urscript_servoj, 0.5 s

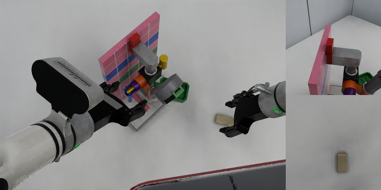R joints 40 69 -156 -98 67 38 174, 290 -168 109, 15 31 -94, -90 43 0, 56. L joints -6 -107 112 122 -39 -63 10, 326 49 233, 48 -57 -67, -72 -69 7, 58. Camera 100 55 831, 35 -6 -93, -16 -99 0
servoj([0.6946, 1.2118, -2.7225, -1.7179, 1.1630, 0.6571, 3.0405]) # right
rq_move(24) # right
servoj([-0.1118, -1.8626, 1.9558, 2.1244, -0.6845, -1.0930, 0.1662]) # left
rq_move(17) # left

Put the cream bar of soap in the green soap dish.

servoj([0.7298, 1.2331, -2.7308, -1.6536, 1.2184, 0.6799, 2.9981]) # right
rq_move(20) # right
rq_move(12) # left
